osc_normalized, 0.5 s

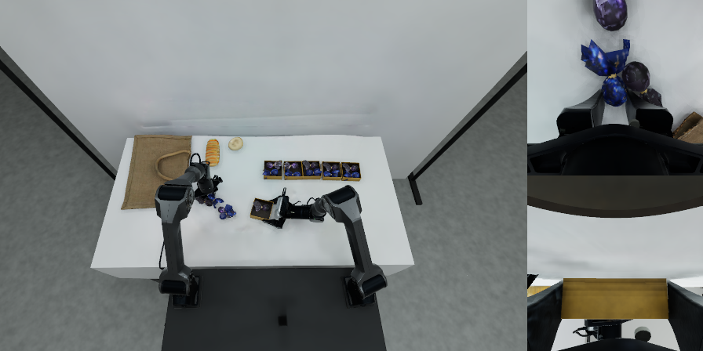R 322 8 16, 22 84 -49, -97 25 0, 84. L 401 271 17, -1 1 -100, -60 80 1, 25. Camera -116 29 1141, 48 0 -88, 0 -100 0

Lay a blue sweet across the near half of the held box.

[0.000, 0.000, 0.000, 0.000, 0.000, 0.000, -0.66, -0.049, -0.154, 0.404, -0.005, 0.000, 0.218, 0.58]
